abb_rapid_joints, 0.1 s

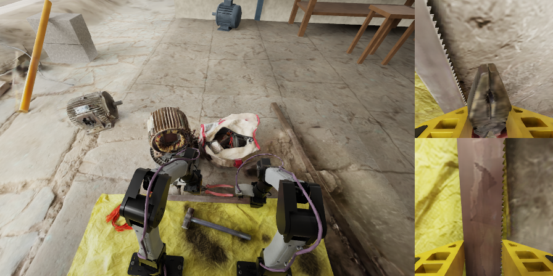R joints -1 103 56 -47 -9 -91, 279 -183 8, -4 15 -99, 100 0 -5, 30. L joints -13 103 61 -39 18 -100, 316 71 24, 6 -34 -94, 99 -6 9, 26. Camera -69 17 828, 66 3 -75, 7 -100 2
T_ROB_R: MoveAbsJ [-1.3,102.5,56.4,-46.8,-8.6,-91.3], vmax, fine, tool0;
T_ROB_R: g_MoveTo 30.0;
T_ROB_L: MoveAbsJ [-13.2,103.5,61.3,-39.3,18.5,-100.2], vmax, fine, tool0;
T_ROB_L: g_MoveTo 25.7;

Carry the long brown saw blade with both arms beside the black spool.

T_ROB_R: g_MoveTo 20.0;
T_ROB_L: MoveAbsJ [-16.8,107.8,66.8,-34.7,17.7,-106.8], vmax, fine, tool0;
T_ROB_L: g_MoveTo 15.8;
